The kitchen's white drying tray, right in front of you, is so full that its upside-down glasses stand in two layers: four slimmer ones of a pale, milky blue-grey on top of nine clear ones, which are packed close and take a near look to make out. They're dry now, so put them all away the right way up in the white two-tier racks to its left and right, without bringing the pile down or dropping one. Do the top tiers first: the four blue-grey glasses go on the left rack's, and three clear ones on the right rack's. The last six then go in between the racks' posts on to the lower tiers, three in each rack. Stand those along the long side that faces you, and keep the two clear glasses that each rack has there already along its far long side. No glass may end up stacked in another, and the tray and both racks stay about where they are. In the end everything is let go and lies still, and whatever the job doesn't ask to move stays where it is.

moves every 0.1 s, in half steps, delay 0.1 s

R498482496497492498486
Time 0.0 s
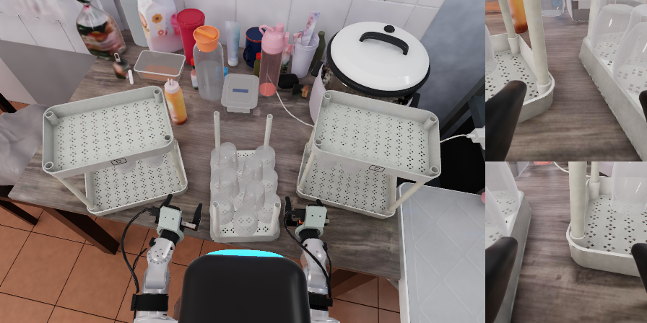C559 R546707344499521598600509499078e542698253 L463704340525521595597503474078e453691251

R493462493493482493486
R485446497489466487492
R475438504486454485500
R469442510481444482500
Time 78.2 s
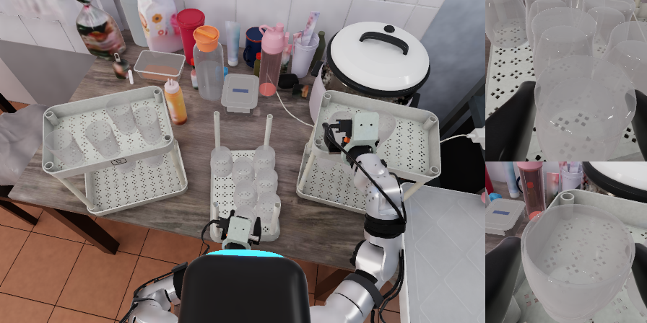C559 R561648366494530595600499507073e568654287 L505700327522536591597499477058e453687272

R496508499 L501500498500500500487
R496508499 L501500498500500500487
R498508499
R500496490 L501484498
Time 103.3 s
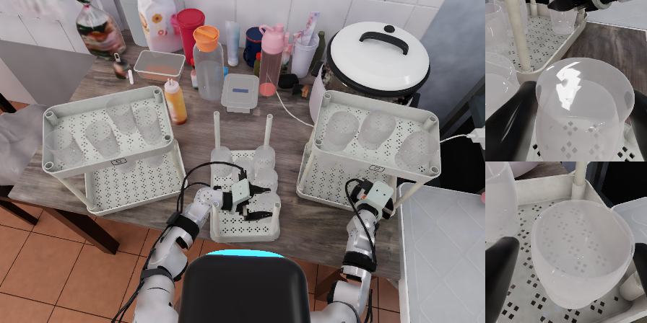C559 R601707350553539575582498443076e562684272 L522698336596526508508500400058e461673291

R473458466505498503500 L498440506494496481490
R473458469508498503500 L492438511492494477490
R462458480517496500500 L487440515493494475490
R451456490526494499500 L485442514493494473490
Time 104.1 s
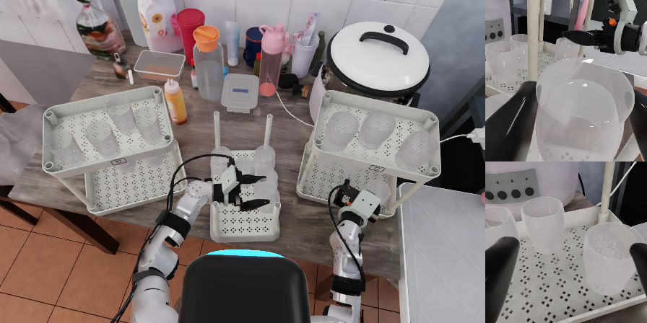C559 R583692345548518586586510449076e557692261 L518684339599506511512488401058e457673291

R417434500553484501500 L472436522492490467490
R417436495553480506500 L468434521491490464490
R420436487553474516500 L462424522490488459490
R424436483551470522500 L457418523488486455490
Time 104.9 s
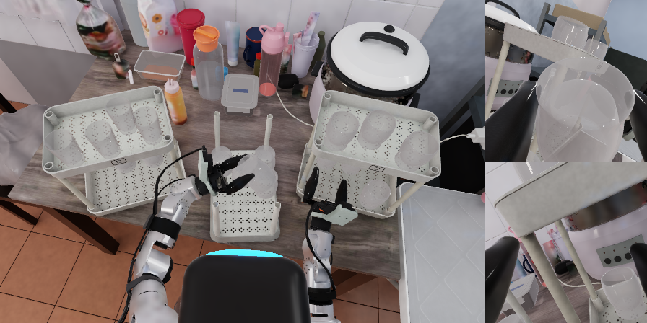C559 R556668343523469592588548494076e545697257 L507663346590468530519466408058e453675288

R432440478529452545500 L460406518478476452490
R430440482523450546500e477504505 L464404519473476451490
R429438489517448544500 L477408523467482450490
R427434492516448543500 L487412525462486450490e539512503
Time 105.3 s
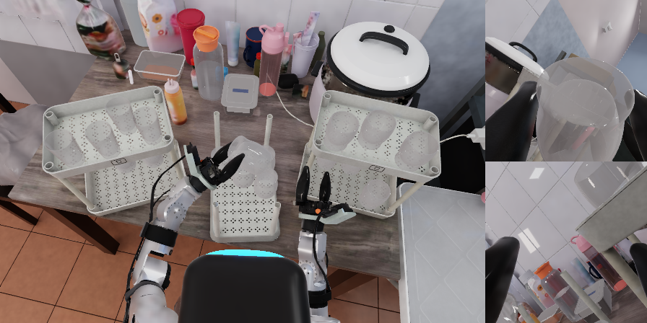C559 R544657340507457590569567527076e542697258 L501650350573453550521446418058e453678285

R427434499513450541500 L500420527459492451490e552504513
R428438505508450540500 L505422528459496451490
R427442512506450536500 L510430527461498455490
R431448517503454534500 L519440526463500456490
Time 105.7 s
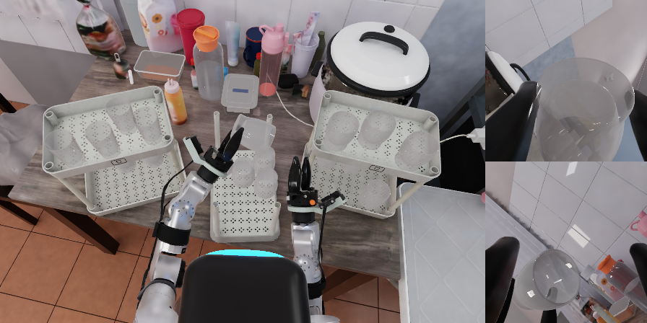C559 R533643340493448585541576550076e539696265 L502638356555451568507422437058e461679287

R441462527501462526500 L520454517471498465490
R451474531500472520500 L523466509478498472490
R469492522499482512500 L513480502490498483490
R483504510497490508500 L508482496499500492490
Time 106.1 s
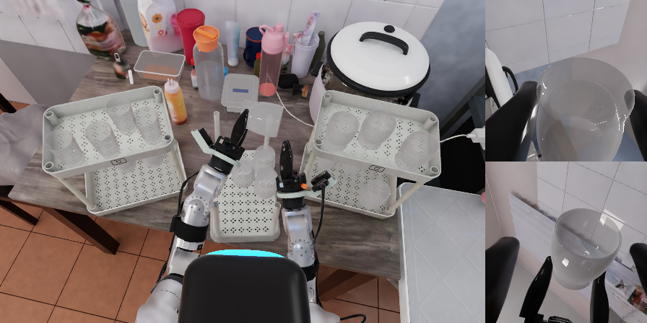C559 R524634344484443581520578559076e536693274 L505632360544455578492412454058e470677289

R490508503498496503500 L505484493
R492506501 L507484493
R492506501 L507484490506504499490
R494506501 L509484491506504499490
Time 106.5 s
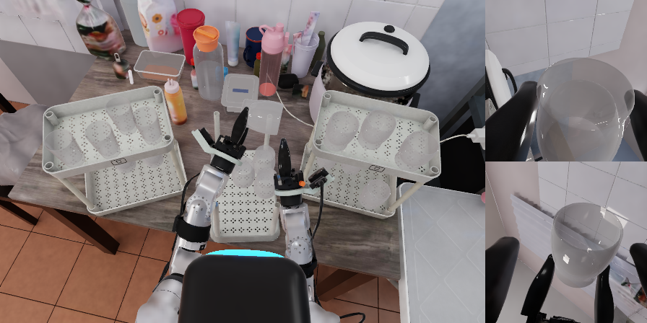C559 R523634345484443580517579560076e535693275 L505631360542455579491411455058e471677289

R494504501 L506488492
R497504500 L506492495
L503496495
L501500498
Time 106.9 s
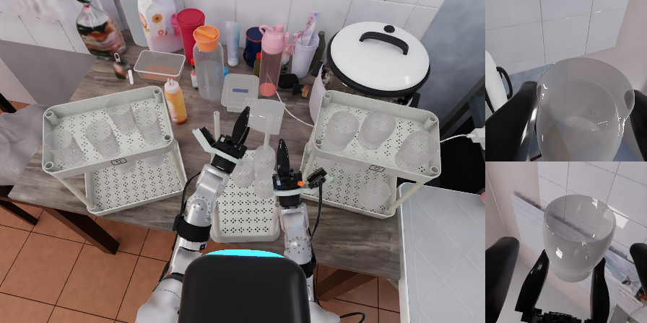C559 R522635345484443580516579559076e535693275 L506630359543454578490412453058e471676289

hold
hold
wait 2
R497486522500496500500
R494474543500492500500
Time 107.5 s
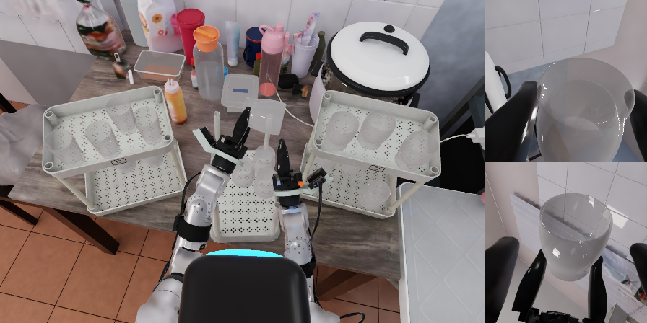C559 R522635346483443581516579559076e535692276 L506630359543453577489412453058e471676289

R489468553499492502500
R490474552
R490482537
R491488526
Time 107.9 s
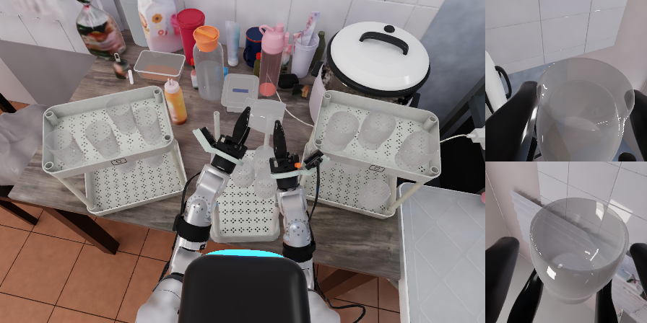C559 R520630354480443580513579559076e535687283 L506630359543453577489412453058e471676289

R495490514
R497490508
R499490502503500500479
R500490500503500500479
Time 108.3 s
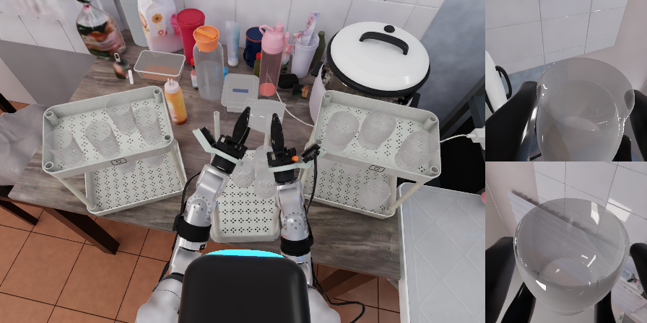C559 R518629356480444580512580559072e534685285 L506630359543454577490412453058e471676289

R502492501501500498487
R502492501503500500487
R503492500503500500487
R503494500 L503498500500500500514
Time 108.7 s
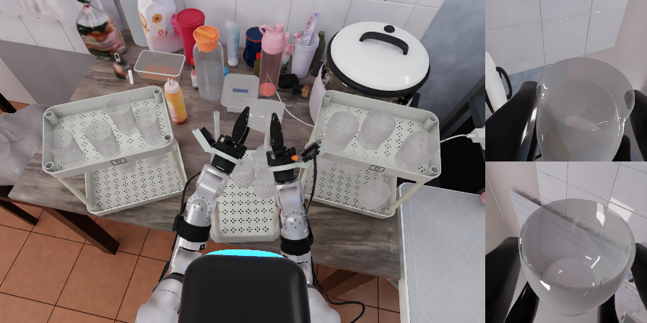C559 R518629356480444580512580559069e534685285 L505630359543454578489412453058e471676289

R503496500 L503498500500500500512
R503494500 L503500500500500500508
R501492496
R501492496
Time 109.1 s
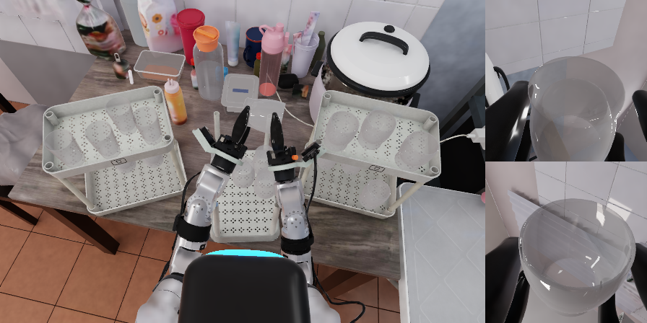C559 R519629357480444580513580559069e534685285 L506629359543453577489413453069e471677289

R501494496
R521494491 L489512487
R543494484 L478520472
R549502483500500497490 L473522466500500503500
R541514487496498492490 L473518469501500506500
R527532490494500484490 L481522482503500517500
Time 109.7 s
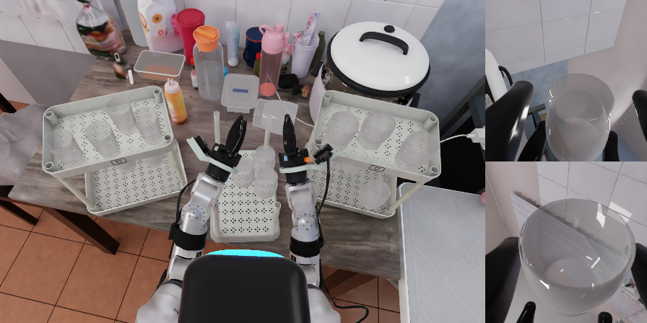C559 R525628355480443580515579560069e539686284 L502632355543453578490412453069e469680286

R520546492495500477490 L485528494503500527500e475506494
R514568490493502468490 L491538509504498540500e468496504
R514580488492504460490 L490548517502496548500
R514590483491506457490 L492558529502494556500
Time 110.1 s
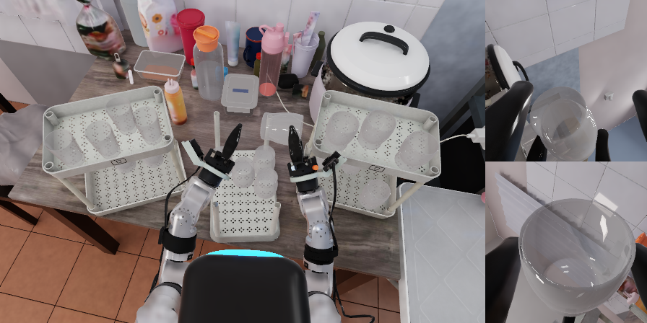C559 R529638353472451582529578556069e546688279 L500637353551459576506414450069e464681285

R516592482491506454490 L500560527504496557500
R521592478491504454490 L503566530504496557500
R529590477491506454490 L502570531503496558500
R539584473489508457490 L505574531503496558500
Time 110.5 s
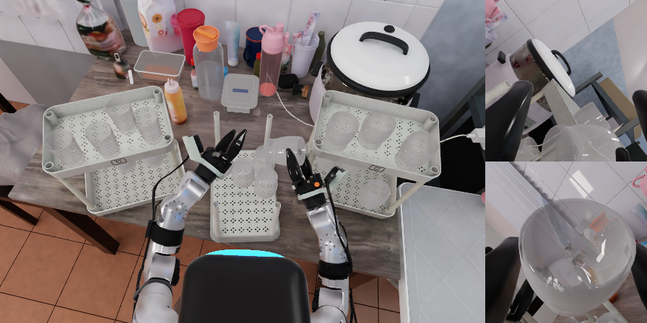C559 R532655350463466586552569550069e554690270 L501647358561477576536423448069e457677287

R545580471487508459490 L503578530501496557500
R556574469487510459490 L499584526498498558500
R564572472487510459490 L494584525498498558500
R571568477487512456490 L481580523498498555500
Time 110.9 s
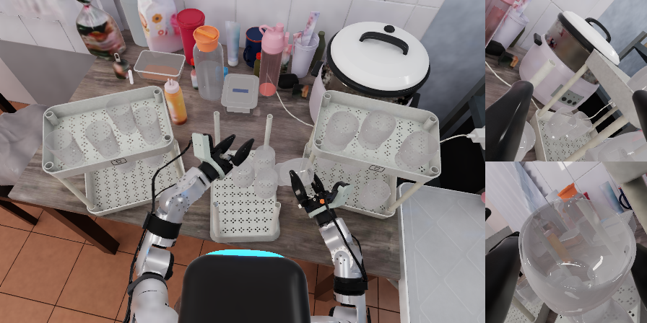C559 R539670345458485590570557543069e562689261 L503660362566499575560441446069e454673290

R576568483485512455490 L470574521497498552500
R580564498481514454490 L454566519497496552500
R577560509481516454490 L446558518497496552500
R571552524481516454490 L441550517500496549500
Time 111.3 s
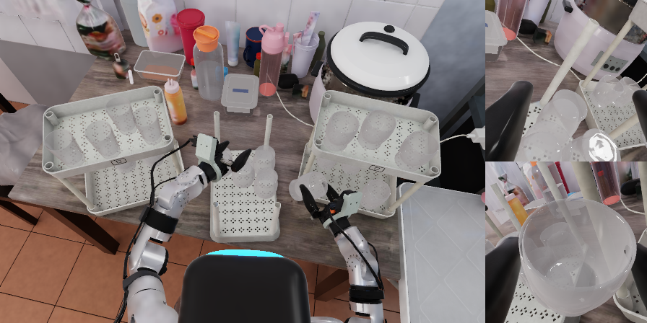C559 R549682343460505592585539535069e568685256 L499673364563521574576463446069e451669291

R564548534481514454490 L441546517500498544500
R558544546483514456490 L444538517499498539500
R556546550481516457490 L447534516500496534500
R547542548484514464490 L454530516501494530500
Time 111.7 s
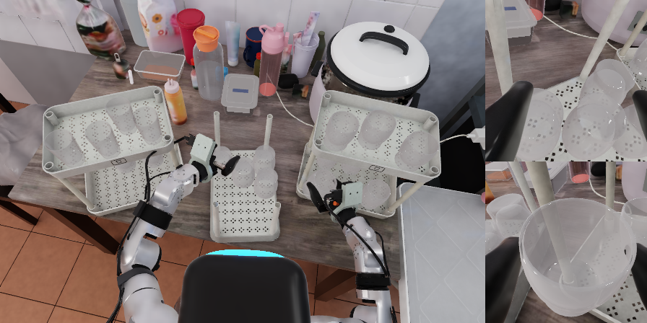C559 R557690350468524592594518528069e570680262 L491682366556538573582484445069e448665292

R542538545486514468490 L460528518501494526500
R534534539489512475490 L469522520503496520500
R526530536491510481490 L473520520504496515500
R524520522495510489490 L481508516503496507500
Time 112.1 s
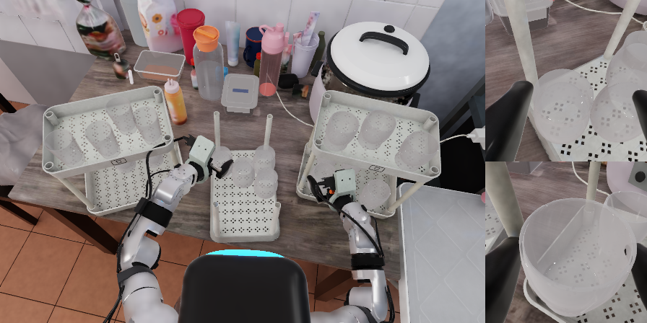C559 R559696358476536590597503524069e569678271 L487688367550547573583497445069e448664293

R523508509499508494490 L486498512
R520496502502508497490 L489492509503494500500
R519490504503506500490 L490490507504496498500
R519490504503506500490 L490490507
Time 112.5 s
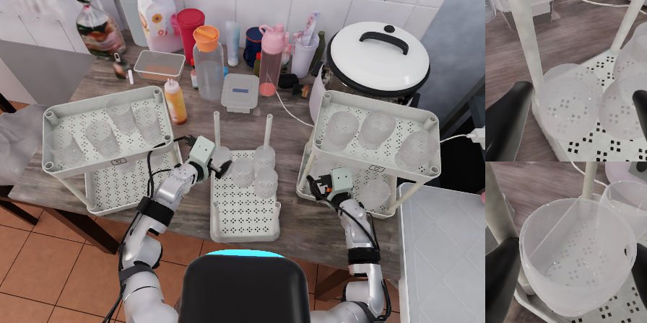C559 R560699359478539589597501524069e568678273 L486690368549548573583499445069e449664294

R519490501503506500490 L490492507
R516492502503506500490 L487494508
R512492501 L491496506
R506498499 L496498502
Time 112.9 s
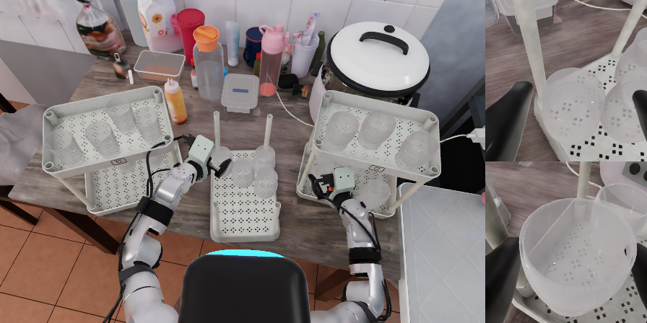C559 R561698360480538590598500522069e568677273 L486689369548547574584499446069e449664294

L497498500
hold
hold
hold
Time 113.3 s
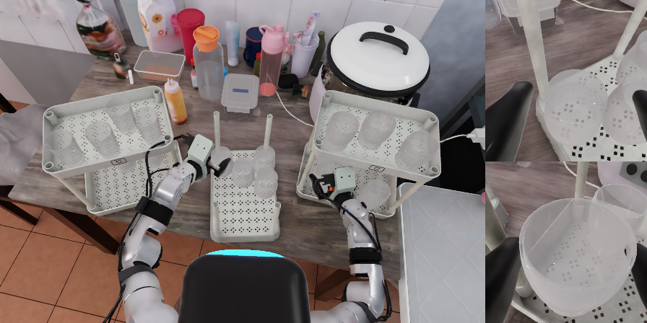C559 R562698360480538590598500521069e568677274 L485688369548547574584499446069e449664294

hold
R499504512 L503516507
R501508523 L505530513497498500500
R500520527 L504542518
R497532522 L508540520
R497542515 L507536517
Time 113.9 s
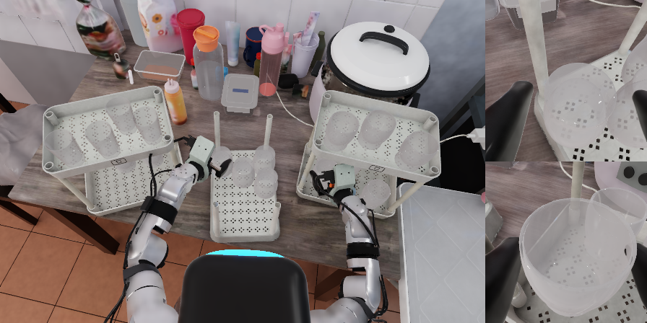C559 R562699363481537591598500520069e566677276 L486694371547548574585498447069e453664295

R496544512 L507532517
R496540509 L506526512
R495534507 L505522511
R495524504 L503514507
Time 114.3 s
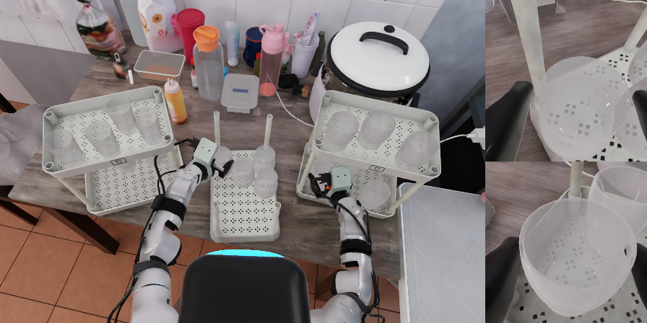C559 R563706365482538591598501520069e563678279 L487699374547547574585497448069e459664297

R493516503 L502510504
R490508503 L502504501
R490502503 L504500501
R488500503501498498514 L507498500503502502475
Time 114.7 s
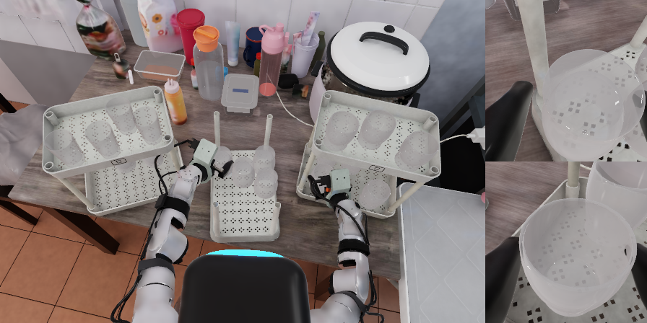C559 R563709365482538591598500519069e562679280 L487701374547547575586497448069e462663298

R488500503501498498509 L507498500503502502475
R488500503500498500507 L507498500500502503487
R491512499 L504498501500502503487
R492512497 L503500500500502500487
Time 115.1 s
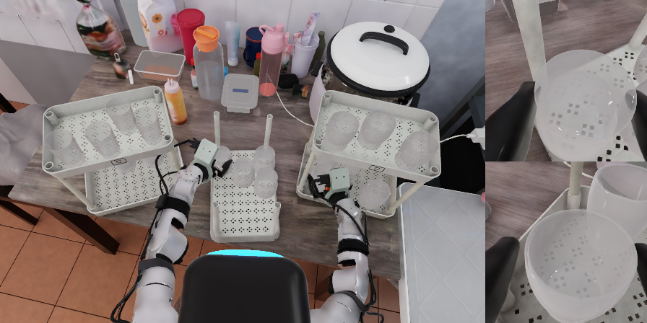C559 R562708365482536592598499520076e562679280 L487701374547547575585498448059e463663298

R497510498
R499496484 L502492501
R501486471 L503486500
R500476463 L503470500
